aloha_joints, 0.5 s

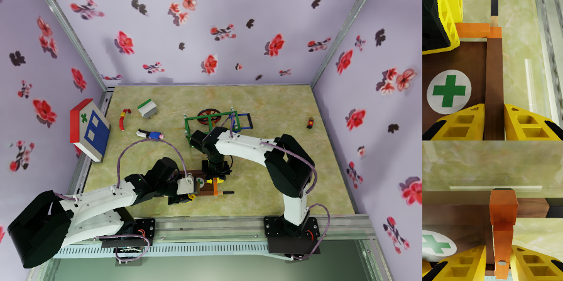R joints 54 112 80 -65 -14 50, 171 -21 57, -26 5 -96, 2 -100 -5, 21. L joints -48 65 20 -8 28 33, 121 66 56, 2 -71 -71, -100 -3 0, 17. Camera -106 -5 847, 50 -1 -86, -1 -100 0
[-0.831, 1.141, 0.351, -0.142, 0.492, 0.573, 0.18, 0.936, 1.953, 1.400, -1.143, -0.238, 0.866, 0.23]

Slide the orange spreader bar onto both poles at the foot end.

[-0.830, 1.140, 0.351, -0.141, 0.490, 0.573, 0.00, 0.914, 1.887, 1.445, -1.210, -0.216, 0.789, 0.24]
